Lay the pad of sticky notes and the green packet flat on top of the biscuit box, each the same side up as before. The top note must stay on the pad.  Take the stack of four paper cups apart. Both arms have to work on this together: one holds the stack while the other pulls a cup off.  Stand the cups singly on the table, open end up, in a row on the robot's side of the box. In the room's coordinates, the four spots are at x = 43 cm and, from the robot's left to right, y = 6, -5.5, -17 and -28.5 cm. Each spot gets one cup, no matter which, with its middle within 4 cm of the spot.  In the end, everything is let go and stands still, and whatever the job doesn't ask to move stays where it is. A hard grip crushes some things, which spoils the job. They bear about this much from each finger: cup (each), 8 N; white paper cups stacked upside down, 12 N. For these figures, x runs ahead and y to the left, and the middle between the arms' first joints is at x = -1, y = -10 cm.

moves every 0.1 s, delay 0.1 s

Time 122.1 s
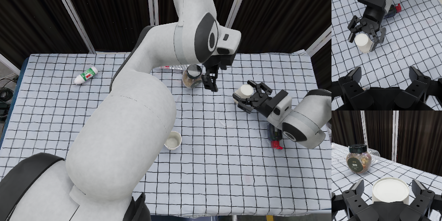C569 R573702353437521575577500564085e591591242 L541663339540590482458500409085e464586244

R499500500501500500460
R499500501501500500460
R500500500500500500463
R500499500500500500472
R500499500500500500481e505501497
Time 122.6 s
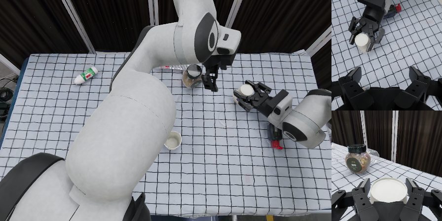C569 R573702353437521575577500564059e591591241 L541663339540590481458500409085e464586244

R500499500500500500491e505501497
R501484500
R500471499
R498471499
R498473498
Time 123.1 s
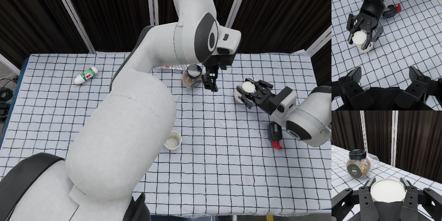C569 R574696353437521575577500564045e591588239 L541663339540590481458500409085e464586244

R500473499
R501474500
R500472499
R498473498
R500476499
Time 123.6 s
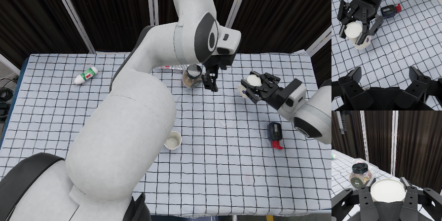C569 R573681353437521575577500564045e586578234 L541663339540590481458500409085e464586244

R500487499515495482500
R498502499530490465500
R499505499533490462500
R500501500520494477500
R500499500521493475500
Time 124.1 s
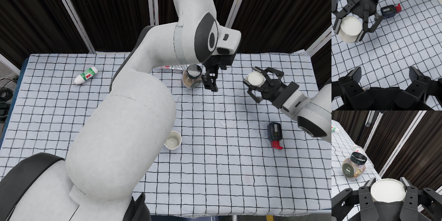C569 R573676353437521575557447563045e584575232 L541663339540590481458500409085e464586244

R499499500529490465500
R500500500519494477500
R500500500520494477500
R500499500529491466500
R500500500520494477500
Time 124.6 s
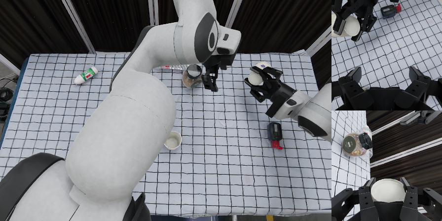C569 R573676353437521575509406534045e583575232 L541663339540590481458500409085e464586244

R500500500521494476500
R499500500528490466500
R500500500519494478500
R500500499520494477500
R500500500529491466500
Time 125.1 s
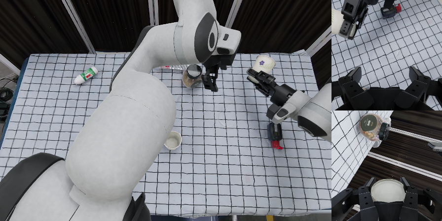C569 R573676353437521575460409492045e583575232 L541663339540590481458500409085e464586244

R500501500519494477500
R499500500520494476500
R500499500529490466500
R500500499519494478500
R500501499520494477500
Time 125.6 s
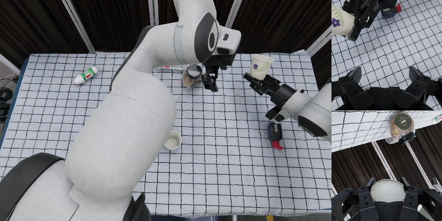C569 R573676353437521575426455450045e582574232 L541663339540590481458500409085e464586244

R488500490520494476500
R477500480514496484500
R479499481507498491500
R484498484506498492500
R485499485508498491500
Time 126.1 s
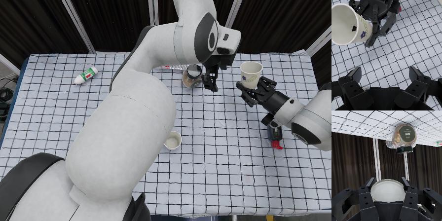C569 R566676346437521575423493437045e579570230 L541663339540590481458500409085e464586244

R481501482507498492500
R489500489504499496500
R494498494503499496500
R493499494504499495500
R489500491503499496500
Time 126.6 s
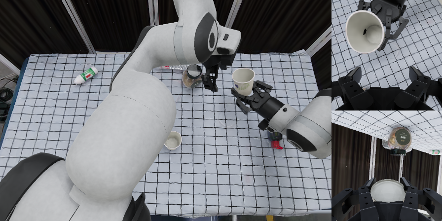C569 R560676340437521575425508434045e576567227 L541663339540590481458500409085e464586244

R491499493503500497500
R494499495503500497500
R495500494502500497500
R494500494502499497500
R494499495502499497500
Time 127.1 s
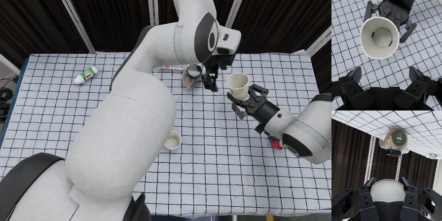C569 R557676337437521575427516434045e574566226 L541663339540590481458500409085e464586244

R495499496
R497499498
hold
hold
hold
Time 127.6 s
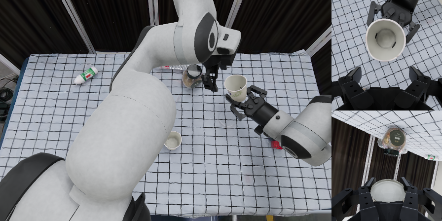C569 R555676336437521575427518434045e573565225 L541663339540590481458500409085e464586244

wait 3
L514502494
L527504488
L524504490
L518503493
L515501495
L516501493
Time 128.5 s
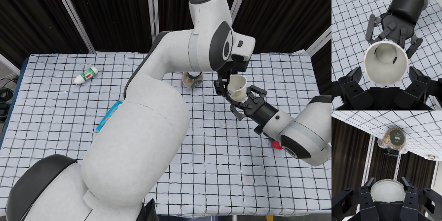C569 R555676336437521575427518434045e573565225 L551664335540590481458500409085e467588243

L513503494
L502501500500500500473
L498499502500500499473
L499500501500500500476
L501501499500500500485
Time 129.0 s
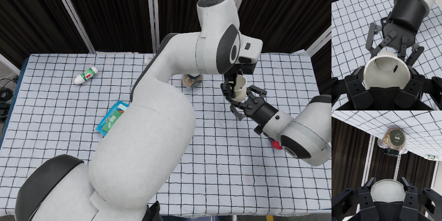C569 R555676336437521575427518434045e573565225 L555664333540590481458500409068e468589243

R500500500501500500540 L501500499500500500494
R500500500501500500540
R499500500500500500537
R500501501500500500528
R500501501500500500520 L494488502
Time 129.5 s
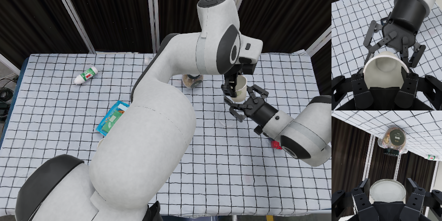C569 R555676336437521575427519434069e573565225 L556665332540590481458500409057e468589243

R500500501500500500511 L490477505
L487474505
L491481503
L496490501
L498490501
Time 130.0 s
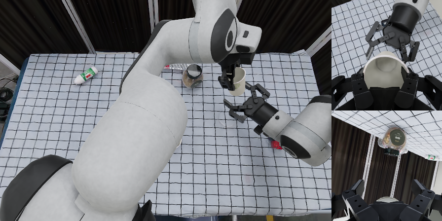C569 R555676336437521575427519434085e573565225 L552655334541589481458500409057e466586243

L496489501
L496491501
L497494500
L498494500
L497493500
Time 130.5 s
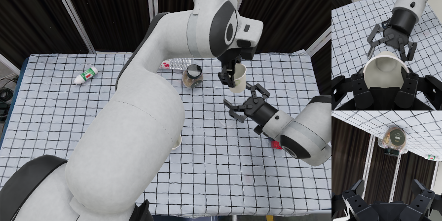C569 R555676336437521575427519434085e573565225 L551651335541589481458500409057e465586243

L497492501
L498496501
hold
hold
hold
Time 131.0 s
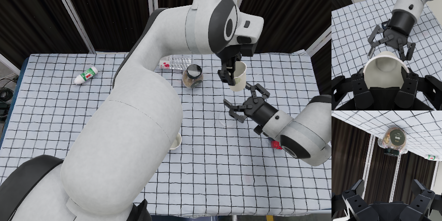C569 R555676336437521575427519434085e573565225 L550648335540589481458500409057e464585242

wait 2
R510499496 L495511490501497504500
R519498492 L491521480502494507500
R524497489 L491525473502494507500
R522496488 L490523475502493507500
R519496489 L487523479502492507500
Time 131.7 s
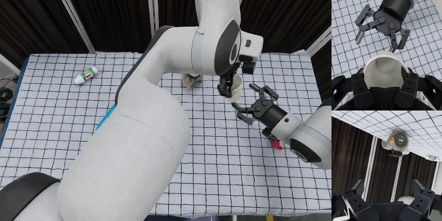C569 R563676333438521575427519434085e575565223 L547656327533593485465498406057e465578235

R519496489 L489523478502493507500
R521496489 L490523475502494507500
R521497489 L489523477503493507500
R520496490 L488522477502493507500
R520496490 L489522476502493507500
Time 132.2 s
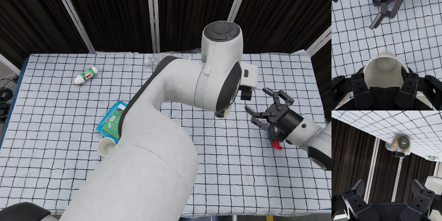C569 R574674328438521575427519434085e578564221 L542669316522597492478497402057e466572225

R520496489 L489523477502493508500
R521496489 L489523477503493507500
R511497493 L489524478502493507500
R501499498 L489524479502493508500
R496500500 L489524481502493508500
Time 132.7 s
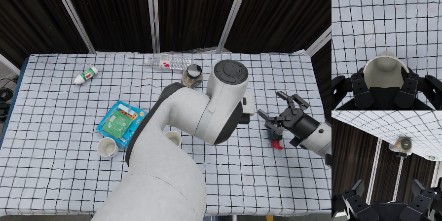C569 R583673324438521575427519434085e580564219 L536681304508600497492498400057e467569218

L491526484502495506500
L489529486502496504500
L491524492501497502500e502502502
L493525494e502504505
L493528496
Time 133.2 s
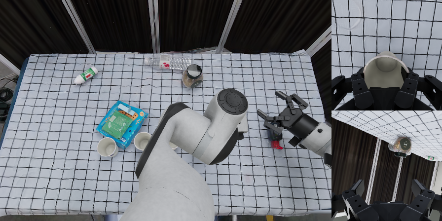C569 R582673324437521575427519434085e580564219 L532695297500600500500500400057e471571216

L492526497
L498519497
L502509499
L501507500
L500508500
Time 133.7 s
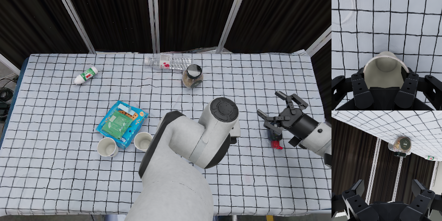C569 R582673324437521575427519434085e580564219 L529704296500600500500500400057e473574218

L501505499
L501502499
L501501500500500500527
L501501500500500500527
L500486499500500500524
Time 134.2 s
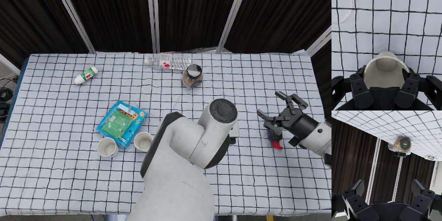C569 R582673324437521575427519434085e580564219 L530706296500600500500500400065e473574218

L500471499500500500516
L499468499500500500507
L497470498
L497476499
L499474498
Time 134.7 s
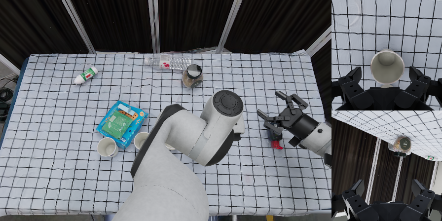C569 R582673324437521575427519434085e580564219 L530693296500600500500500400085e469569216

L499483499
L498490499
L499490500
L500486499
L499486499
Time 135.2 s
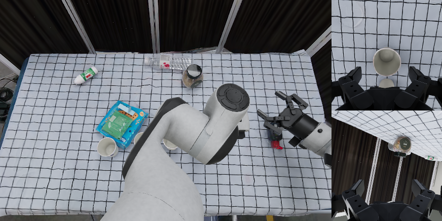C569 R582673324437521575427519434085e580564219 L530685296500600500500500400084e465566214

L498492499
L499494499
L499493499
L499491499
L499491500
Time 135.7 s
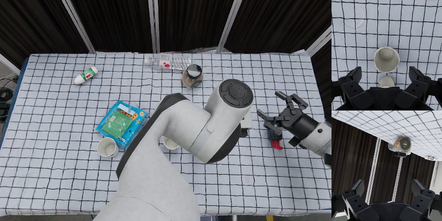C569 R582673324437521575427519434085e580564219 L530680296500600500500500400084e463564213

L499495500
hold
hold
hold
hold
hold
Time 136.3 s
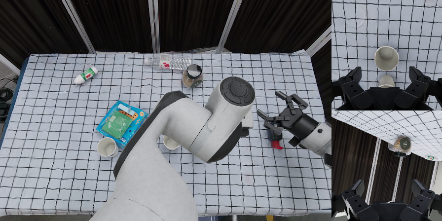C569 R582673324437521575427519434085e580564219 L530679296500600500500500400084e462564213

hold
hold
hold
hold
hold
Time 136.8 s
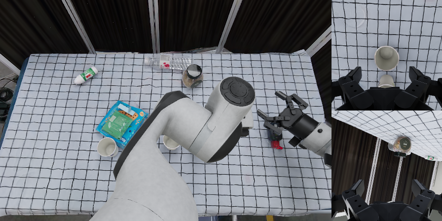C569 R582673324437521575427519434085e580564219 L530679296500600500500500400084e462564213

hold
hold
hold
hold
hold
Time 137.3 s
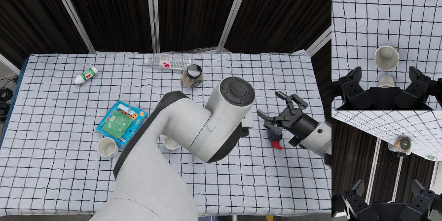C569 R582673324437521575427519434085e580564219 L530679296500600500500500400084e462564213

hold
hold
hold
hold
hold
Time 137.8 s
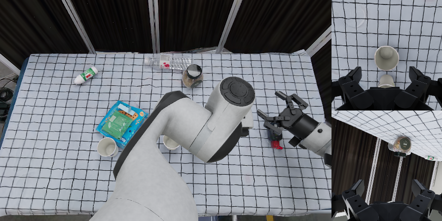C569 R582673324437521575427519434085e580564219 L530679296500600500500500400084e462564213

done
